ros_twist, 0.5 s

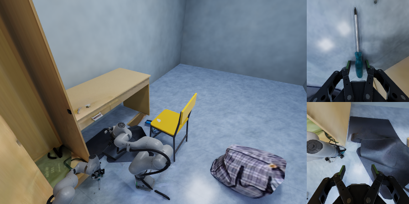R 350 -367 389, 47 -1 -88, -1 -100 1, 90. L 441 -164 11, 0 1 -100, 77 63 0, 56. Camera -469 442 1590, 33 -77 -55, -92 -39 0

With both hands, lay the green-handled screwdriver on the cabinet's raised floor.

right_twist: {linear: {x: 0.000, y: 0.000, z: 0.000}, angular: {x: 0.00, y: 0.00, z: 0.00}}
right_gripper: {position: 0.090}
left_twist: {linear: {x: 0.000, y: 0.002, z: -0.017}, angular: {x: 0.00, y: 0.00, z: -0.01}}
left_gripper: {position: 0.056}
